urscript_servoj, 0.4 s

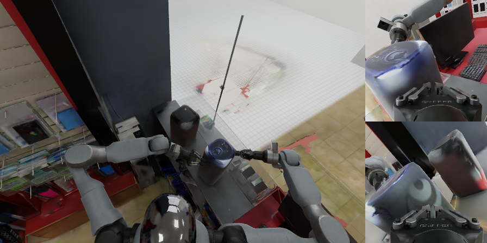R joints -118 -7 73 85 89 -32 -73, 447 -305 260, 24 93 -28, 72 -36 -59, 9. L joints 138 51 -100 -108 -73 1 32, 364 -168 268, -11 -90 -41, -91 26 -32, 10. Camera -64 -28 1143, 64 1 -77, 4 -100 2
servoj([-2.0531, -0.1185, 1.2761, 1.4863, 1.5466, -0.5549, -1.2728]) # right
rq_move(233) # right
servoj([2.4023, 0.8904, -1.7502, -1.8825, -1.2726, 0.0133, 0.5503]) # left
rq_move(231) # left

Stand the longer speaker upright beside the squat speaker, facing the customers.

servoj([-2.0652, -0.1422, 1.2674, 1.4358, 1.5390, -0.5346, -1.3293]) # right
rq_move(209) # right
servoj([2.3752, 0.8078, -1.7440, -1.9313, -1.2684, 0.0159, 0.5910]) # left
rq_move(208) # left
